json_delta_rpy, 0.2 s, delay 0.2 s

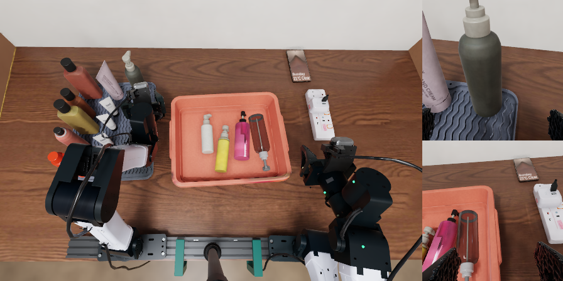R 247 -245 243, 90 8 -42, 6 -100 -6, 58. L 471 253 125, 93 26 -27, 25 -97 -5, 85. Camera 53 30 802, 36 -1 -93, 1 -100 2

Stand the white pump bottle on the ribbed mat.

{"right": {"grip": 0.63}, "left": {"position": {"x": -10.6, "y": -30.6, "z": -0.7}, "rotation": {"roll": -2.2, "pitch": 11.3, "yaw": -4.0}, "grip": 0.66}}
